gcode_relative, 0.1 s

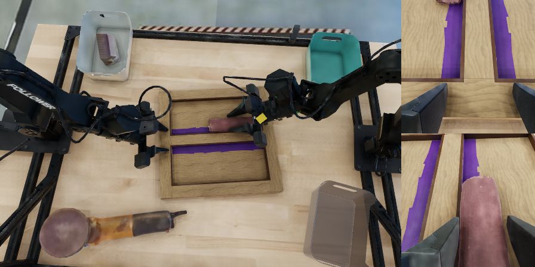R 53 -55 39, -11 81 -57, 99 12 -1, 38. L -8 134 34, 9 -71 -70, -99 -13 0, 56. Camera -276 25 795, 36 1 -93, 6 -100 1

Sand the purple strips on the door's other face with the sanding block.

T1 G91 G1 X0.4 Y-3.3 Z-0.4 A0.0 B0.0 C0.0 S0.0
T2 G91 G1 X0.0 Y0.0 Z0.0 A0.0 B0.0 C0.0 S55.6
